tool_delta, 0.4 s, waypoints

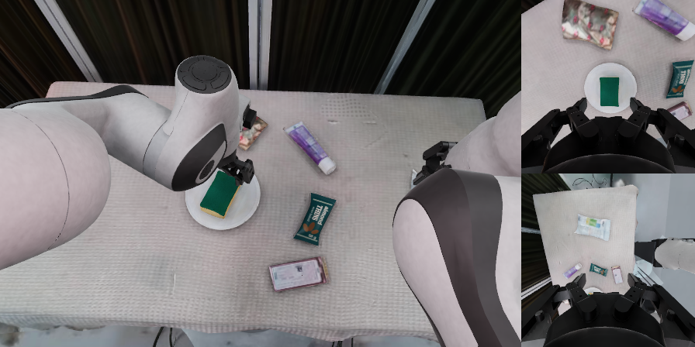R 234 514 154, 0 100 5, -6 5 -100, 85. L -81 724 303, -4 100 0, 92 3 -40, 85. Camera 848, 1 92 38, 100 -1 0

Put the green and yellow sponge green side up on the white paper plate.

R500500500 L489501500497500501499
